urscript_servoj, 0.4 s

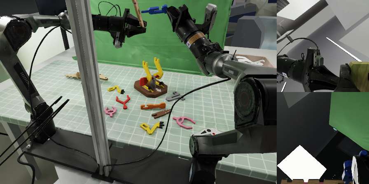R joints 16 54 -35 -32 -53 96, 249 -125 444, 61 64 47, 64 -3 -77, 7. L joints -22 83 -71 -90 57 -47, 289 -17 377, 21 -97 -9, 78 11 61, 24. Camera -390 -207 531, 81 25 -54, 29 -96 0
servoj([0.2876, 0.9503, -0.6116, -0.5563, -0.9178, 1.6833]) # right
rq_move(238) # right
servoj([-0.3817, 1.4458, -1.2350, -1.5735, 0.9873, -0.8213]) # left
rq_move(194) # left

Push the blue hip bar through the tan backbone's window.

servoj([0.2612, 1.0809, -0.7032, -0.6230, -1.0122, 1.7645]) # right
rq_move(255) # right
servoj([-0.3298, 1.3871, -1.2062, -1.5612, 0.9319, -0.8644]) # left
rq_move(255) # left
